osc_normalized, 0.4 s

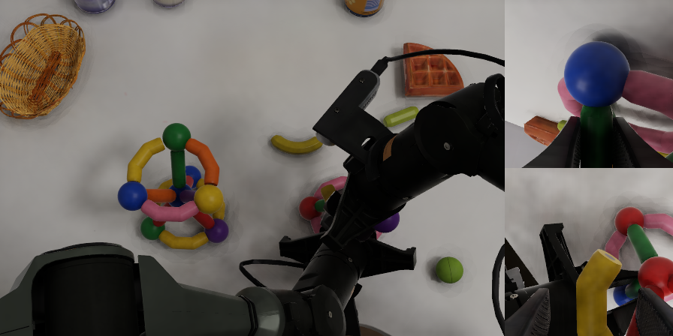R 198 -92 160, -1 30 -96, 78 -59 -19, 49. L 204 -127 47, 62 -39 -68, 17 91 -37, 17. Camera -2 4 805, 36 1 -93, 2 -100 -1

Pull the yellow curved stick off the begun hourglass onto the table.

[-0.003, -0.001, -0.003, -0.001, 0.003, 0.002, 0.07, 0.000, 0.000, 0.000, 0.000, 0.000, 0.000, 0.91]
